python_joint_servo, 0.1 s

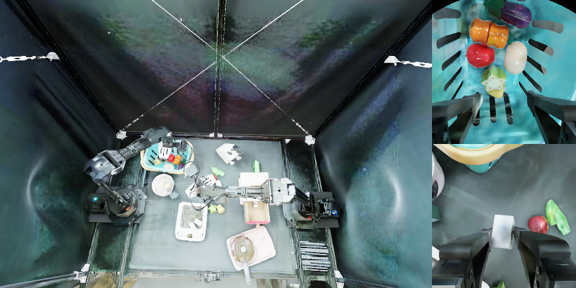R joints -2 34 -23 -28 69 63, 103 82 110, 45 17 -88, 53 -84 11, 22. L joints 51 7 17 3 80 49, 250 287 113, -15 19 -97, -99 -1 15, 57. Camera -208 12 1220, 44 -1 -90, 2 -100 2
right.servo_j([-0.032, 0.601, -0.410, -0.481, 1.202, 1.101])
right.gripper.move(0.022)
left.servo_j([0.883, 0.119, 0.302, 0.058, 1.390, 0.861])
left.gripper.move(0.057)

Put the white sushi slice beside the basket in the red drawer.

right.servo_j([-0.079, 0.329, -0.138, -0.256, 1.180, 0.584])
right.gripper.move(0.000)
left.servo_j([0.779, 0.152, 0.097, -0.072, 1.531, 0.470])
